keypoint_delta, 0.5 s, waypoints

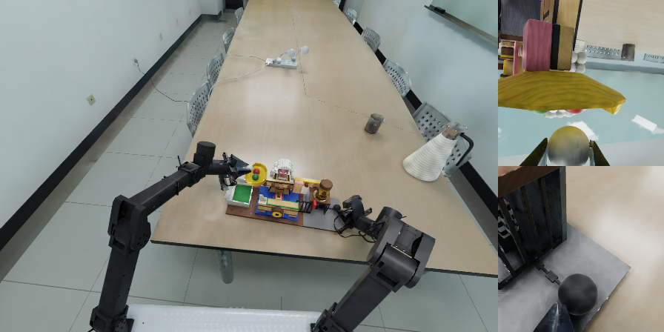R 390 787 466, -42 50 75, 87 -2 50, 0. L 6 634 565, 92 32 23, -26 4 97, 27. Camera 820, 1 74 67, 100 -2 0

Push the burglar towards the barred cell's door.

R501501501502500500502500500 L500504499510491474495495527
